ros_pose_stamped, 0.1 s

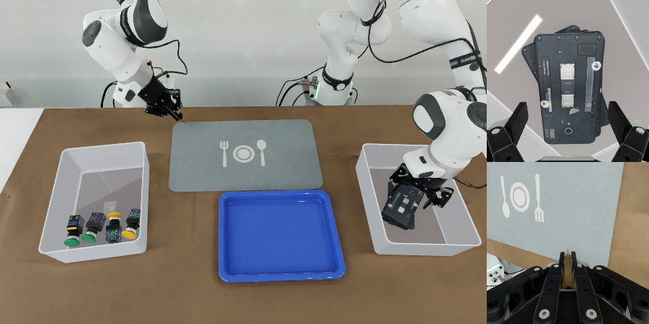R 321 -209 115, -4 47 -88, 6 -88 -47, 11. L 606 480 57, 0 0 -100, -65 -76 -1, 87. Camera 1037 -33 853, -58 3 -81, 3 100 2
right_pose: {position: {x: 0.3206, y: -0.2085, z: 0.1148}, orientation: {x: -0.969, y: -0.034, z: 0.011, w: 0.244}}
right_gripper: {position: 0.0112}
left_pose: {position: {x: 0.6064, y: 0.4799, z: 0.0573}, orientation: {x: -0.939, y: 0.345, z: -0.001, w: 0.002}}
left_gripper: {position: 0.0875}

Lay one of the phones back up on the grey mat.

right_pose: {position: {x: 0.3205, y: -0.2084, z: 0.1148}, orientation: {x: -0.969, y: -0.034, z: 0.010, w: 0.244}}
right_gripper: {position: 0.0000}
left_pose: {position: {x: 0.6055, y: 0.4798, z: 0.0485}, orientation: {x: -0.939, y: 0.344, z: 0.001, w: 0.001}}
left_gripper: {position: 0.0876}
